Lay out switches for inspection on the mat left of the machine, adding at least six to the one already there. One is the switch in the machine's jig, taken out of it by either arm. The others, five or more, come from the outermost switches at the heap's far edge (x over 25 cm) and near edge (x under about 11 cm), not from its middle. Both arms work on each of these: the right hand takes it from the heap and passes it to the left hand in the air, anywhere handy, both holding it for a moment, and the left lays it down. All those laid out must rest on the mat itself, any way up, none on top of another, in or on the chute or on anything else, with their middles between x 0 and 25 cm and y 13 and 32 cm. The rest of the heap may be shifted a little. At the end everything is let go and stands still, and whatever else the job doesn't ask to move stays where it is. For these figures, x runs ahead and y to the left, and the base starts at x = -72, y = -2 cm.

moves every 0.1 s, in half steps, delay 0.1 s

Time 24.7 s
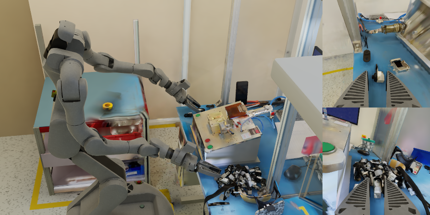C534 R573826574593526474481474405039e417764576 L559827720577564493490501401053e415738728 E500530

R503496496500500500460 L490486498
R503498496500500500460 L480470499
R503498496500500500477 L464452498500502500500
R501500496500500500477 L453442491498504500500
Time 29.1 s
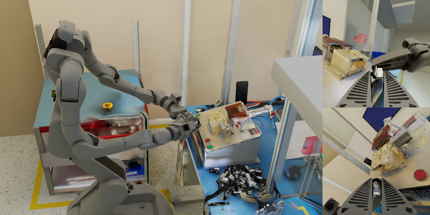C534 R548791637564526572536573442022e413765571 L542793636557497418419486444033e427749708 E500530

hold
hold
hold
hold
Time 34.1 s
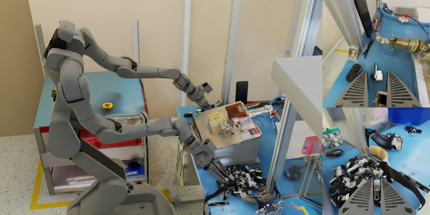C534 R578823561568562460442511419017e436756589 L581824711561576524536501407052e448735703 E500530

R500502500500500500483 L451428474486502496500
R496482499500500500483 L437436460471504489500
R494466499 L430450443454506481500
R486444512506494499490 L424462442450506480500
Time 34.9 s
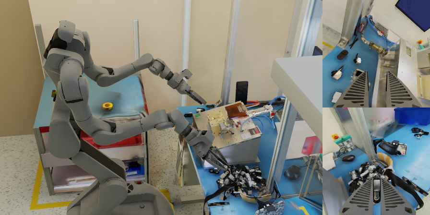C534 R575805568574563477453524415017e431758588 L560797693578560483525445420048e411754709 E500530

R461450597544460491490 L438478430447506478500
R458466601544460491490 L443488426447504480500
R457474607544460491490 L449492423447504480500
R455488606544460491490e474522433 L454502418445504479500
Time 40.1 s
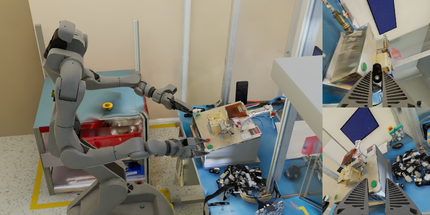C534 R555797584581542540516550415064e405765553 L541794673582518445488413453024e393755712 E500530

R512570423447528488505e447498526 L484524603563506510490
R508588436449528488500e456498538 L486530603563506510490e497462548
R509602445451530488500 L488534603564506508490e501464543
R505592456461526490500 L493538598562504508490
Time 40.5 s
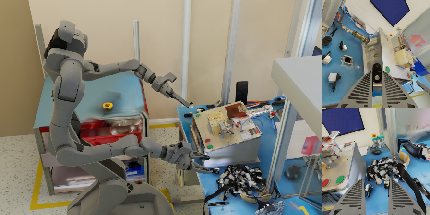C534 R558815569590544505499513401068e398764558 L538800694578546457490442419024e391747722 E500530

R504572464469520491500 L495546596561504510490
R505534481484510496500 L495552594561506510490
R505508497 L497552597563506510490
R504494499 L501540585556504507490
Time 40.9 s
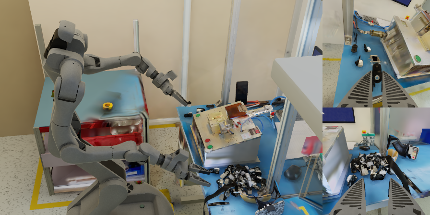C534 R558824565591541492491499400068e398765563 L537811710573564477491476403024e393741728 E500530

L505530572546504505490
L504514539524502502490
L506498515506500499490
L501498506
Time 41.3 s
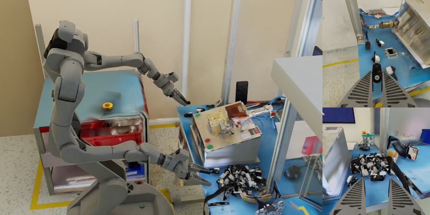C534 R559824565591540492491500400068e398765563 L537817721571570492489500401024e396738731 E500530

L501498504
L501498504
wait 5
R523514495500498500500 L504526501
R544530493 L510552502
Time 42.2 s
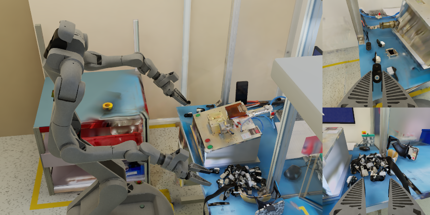C534 R560825564591541492492499400068e400765563 L538819722571570493489501401024e397738731 E500530

R552528494500496498500 L510550498
R551518498 L512534498
R543512497 L509518497500500500522
R535508499 L503506496500500500522
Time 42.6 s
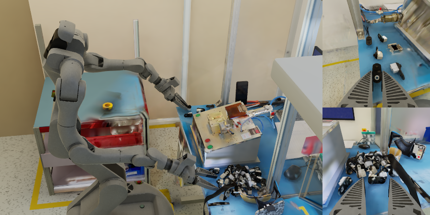C534 R569831563591541493493499400068e408765564 L539827722571571493489501401025e399740730 E500530

R520502499 L503500496500500500520
R508498501 L501500494
R502498500500500500460 L493486495
R502500500500500500460 L484470498
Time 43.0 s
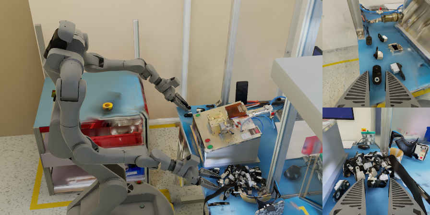C534 R571831563591540493493499400059e412765564 L539826722571570494489502401044e399740730 E500530

R500500502500500500460 L473450494496500499500
R500502502500500500460 L465438489494502501500
R496484501500500500460 L475442456475504504500
R494466499500500500460 L489450429459506504500
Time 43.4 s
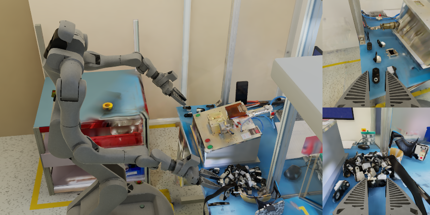C534 R572829563592540493493499400050e411765563 L535814719571569487489493401044e394738732 E500530

R485442508500492500490 L502454419453506503500
R477424515498486500490 L509458418451504502500
R471416546499466496490 L511458417449504502500
R467418572499448492490 L511458417449506504500
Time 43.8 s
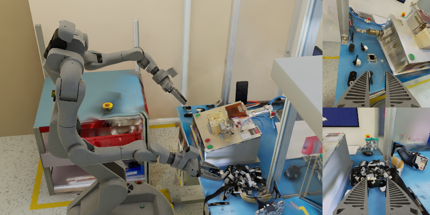C534 R570816567592538501502500400050e407765558 L535805705569563465485464408044e396738732 E500530

R464426575495442491490 L511462417449506504500
R463428579495440491490 L512464413449504502500
R464438588496440489490 L510472408449504502500
R465448592496440489490 L507476406449506502500
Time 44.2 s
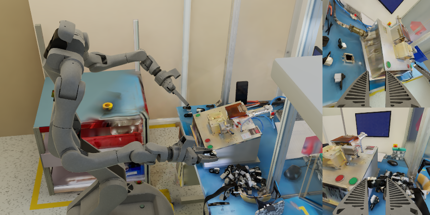C534 R563798587584531544547497412050e407762540 L537797686566545440483431430044e403741728 E500530

R466466598496440489490 L506478408447506502500
R470472605496440487490 L510478408447504502500
R471482609498442488490 L512480409449504502500
R473486607498442488490 L511482407449504502500
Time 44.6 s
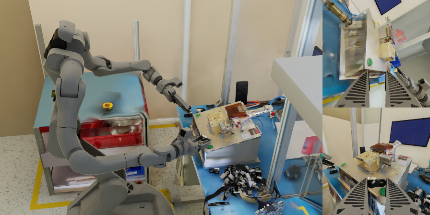C534 R555794608563528572577493436050e417759533 L538795670563525426483412456044e410744724 E500530

R475490607496442487490 L510482410449504502500
R481488606496444485490 L510482410449504500500
R488484591498454488490 L511484427458504499500
R494482576500462490490 L512488439465502501500
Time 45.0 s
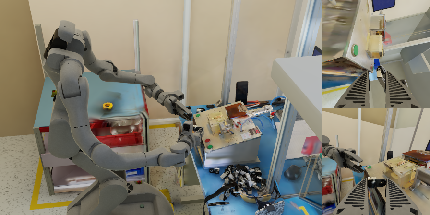C534 R547794630530526592595486472050e436757538 L538793653560498420483402490044e421746716 E500530

R499488544501478492490 L511488467482500501500
R508490515501494496490 L508494487
R501500504 L502496498
R497504504 L500496498
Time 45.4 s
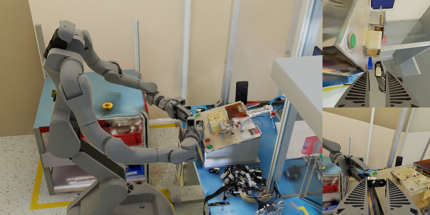C534 R547792638519524595597483485050e447755545 L539791648559489420484401501044e429746711 E500530

R495506503
R495506503
R498504502
R498504502
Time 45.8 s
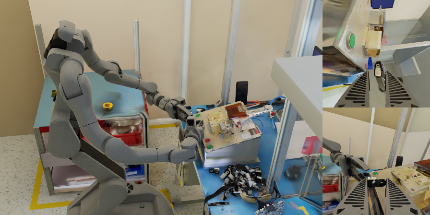C534 R547792638519525595597483485050e447755545 L539791647559489420484401501044e429746711 E500530

hold
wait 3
L515496484498490500500
L528494466496478499500
L522498451498482500500
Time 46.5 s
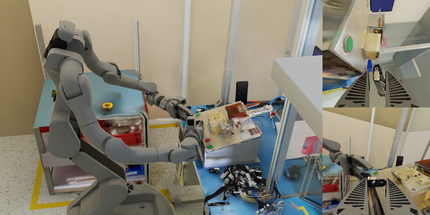C534 R547792638519525595597483485050e447755545 L543790646564488424483401501044e426748710 E500530

L520500450498490500500
L524494465
L524494475
L516496488
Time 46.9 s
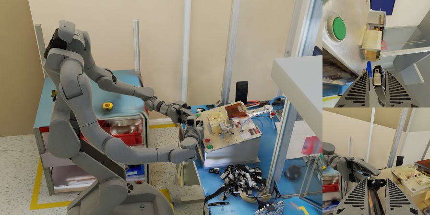C534 R547792638519525595597483485050e447755545 L547789638569487428483401502044e421754703 E500530

L507500495
L502502498502500500460
L502502498502500500460
L500500498500500498476
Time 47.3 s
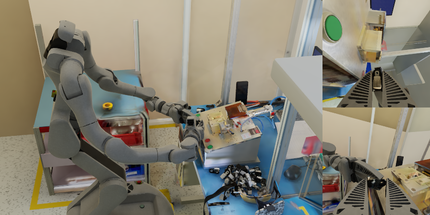C534 R547792638519525595597483485050e447755545 L548789637569488428484401501024e422754703 E500530

L500500498500500498479
L500500498500500500479
L500500498502500500479
hold
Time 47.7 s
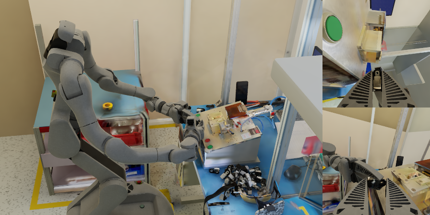C534 R547792638519525595597482485050e447755545 L548789637569488429483401501022e422754703 E500530

hold
hold
hold
R500500500500500500520
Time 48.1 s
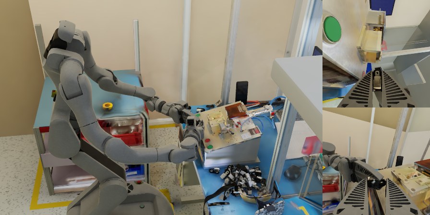C534 R547792638519525595597482485050e447755545 L548789637569488429483401500022e421754702 E500530

R500500500500500500520
R500500500500500500519
R500500500500500500505
hold
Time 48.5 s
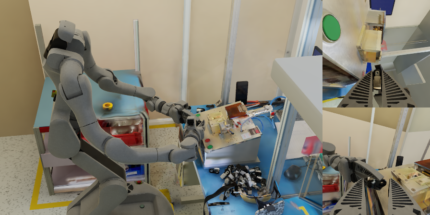C534 R547792638519525595597482485067e447755545 L548789637569488428483401501022e421754702 E500530

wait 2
R494492471
R489486442
R496494408504526501500 L499500532514498500490
R499506392506548503500 L498500564529498498490
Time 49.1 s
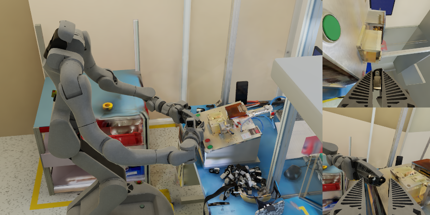C534 R548789628526523594596481478067e439755539 L548789638569491428484401497022e419754705 E500530

R482532392505556507500 L494498600545496497490
R482542396505560509500 L491502620555496498490
R483544402507562509500 L490502626559496499490
R486542407509562509500 L494506627561496499490
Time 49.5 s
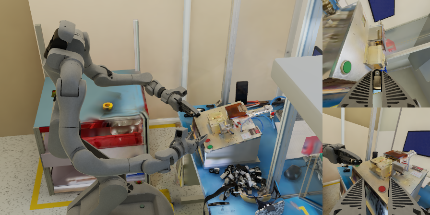C534 R549792608559521578581484443067e415758530 L548789657571511431483407468022e411752713 E500530

R494546412509562507484 L512518617565496498490
R503548413507562507484 L528526608565496498490
R515550417507564505491 L555534588565496498490
R523552421507564505500 L577542575565494496490
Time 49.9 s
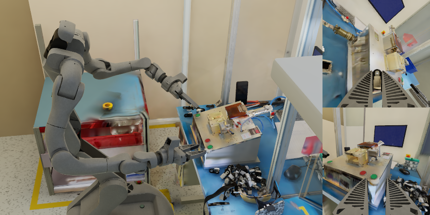C534 R552802586589521540542490410050e394760540 L553797681573544447485435426022e411746721 E500530

R529560434509564505500 L598542558562494493490
R537566435509564506500 L608544545559494495490
R546564440510564504500 L613546540557494495490
R551560443508564501500 L616542534558496493490
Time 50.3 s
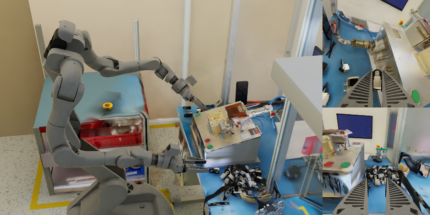C534 R556815573597524502504495400050e393763558 L568809689574560470487469406022e423742720 E500530

R548552455508556501500 L601532530548496493490
R544542464508550499500 L586520522537496496490
R531518483504528499500 L551504512519498497490
R518496499502508498500 L526488502505500497490
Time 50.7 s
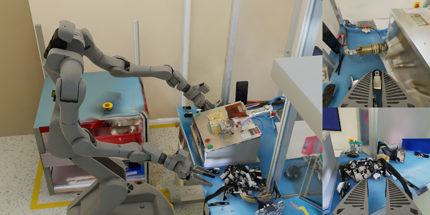C534 R564827563591526467466499406050e408764578 L586819693576565491489500401022e440738712 E500530

R507490495 L509490506
R501496492 L506494503e497506493
R501496492 L504494501e497506493
R501496492 L499500496
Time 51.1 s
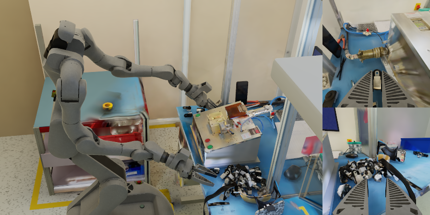C534 R564826563591526467466499406050e411763579 L587817694577564492489501401022e442737711 E500530

R501496494
R501496496
hold
hold
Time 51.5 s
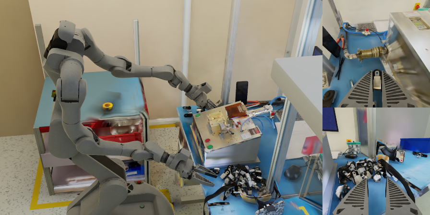C534 R565826563591526466466499406050e411763579 L587818694576564492489501401022e442737711 E500530

hold
hold
hold
hold
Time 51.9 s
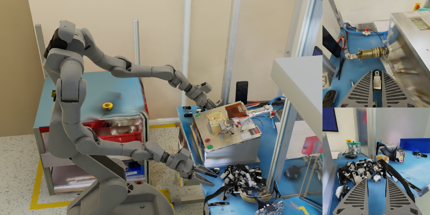C534 R565826563591526466465499406050e413763580 L587818694577564492489501401022e442737710 E500530

hold
R525512496502502502500 L506526501
R548522489503506505500 L512552502
R556518489504504503500 L512548502
R552512490 L514532500
R542510490 L510514500500500498522
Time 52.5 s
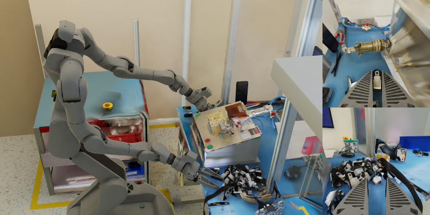C534 R572829560589528464463498407050e421762581 L588827695576564492489501401022e445736707 E500530

R536508491 L506500499500500498522
R521504495 L502498498500500498520
R508500499 L502498500500500498505
R502502500502500500460 L492478501
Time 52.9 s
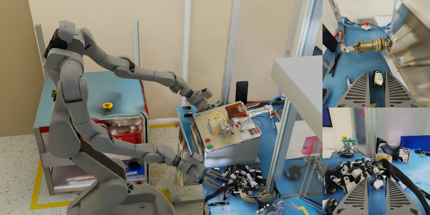C534 R578831559589527464463499407050e428761581 L589828694577564492489500401042e446735707 E500530

R500502500502500500460 L481458503
R500502500502500500466 L457438503504508499500
R500504500502500500466 L441422499509518495500
R496486499502500502466 L440422493518534491500
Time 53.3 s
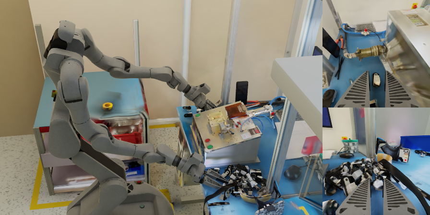C534 R578830559589527464463499407033e427761581 L584816693578562490485503401042e438738713 E500530

R492468499 L443434487524546488500
R480442509504494501490 L447436490529550484500
R470428522508486501490 L451430490527552482500
R459424554517466505490 L452434484527552482500
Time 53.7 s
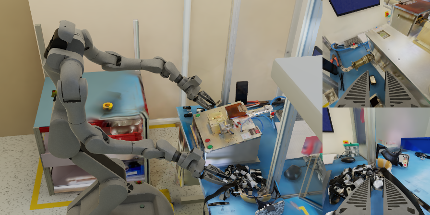C534 R577820560590528468466502406033e420763578 L573802689578557474455520413042e426734726 E500530

R449430579525450506490 L456438483527552482500
R443432580527446506490 L456446471527552482500
R445436582527446506490 L461448466527552480500
R447446591526446504490 L461456453527552480500
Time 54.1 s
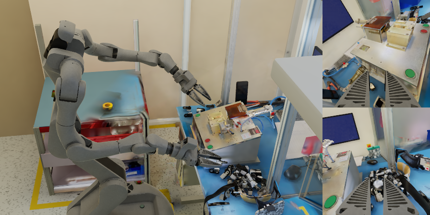C534 R569804576594533505498521402033e404765565 L563791683571555456431542441042e422725735 E500530

R449454595526444504490 L463460452525552482500
R450470599527444506490e521496430 L464470444525552482500
R452478602527446506490 L469474440525552482500
R457492605528446504490 L468482430525552482500
